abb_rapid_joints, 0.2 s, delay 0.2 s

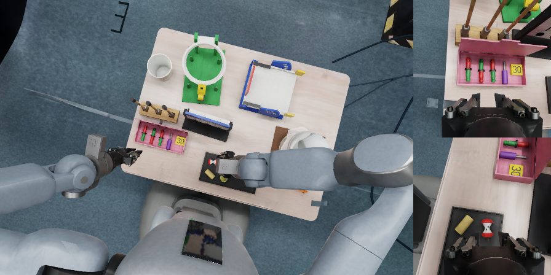R joints -150 -73 61 112 68 -16 8, 241 -14 54, -5 33 -94, 99 16 1, 33. L joints 68 8 22 -132 -106 6 -22, 209 271 127, 26 -25 -93, 0 -97 26, 26. Camera 273 36 1138, 4 1 -100, 26 -97 0
T_ROB_R: MoveAbsJ [-149.9,-72.7,61.4,111.6,67.7,-16.4,8.1], vmax, fine, tool0;
T_ROB_R: g_MoveTo 32.9;
T_ROB_L: MoveAbsJ [67.7,8.4,22.1,-132.5,-106.0,5.8,-22.2], vmax, fine, tool0;
T_ROB_L: g_MoveTo 25.7;

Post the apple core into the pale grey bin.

T_ROB_R: MoveAbsJ [-153.5,-73.4,62.7,108.7,65.8,-17.2,7.7], vmax, fine, tool0;
T_ROB_R: g_MoveTo 33.5;
T_ROB_L: g_MoveTo 25.9;
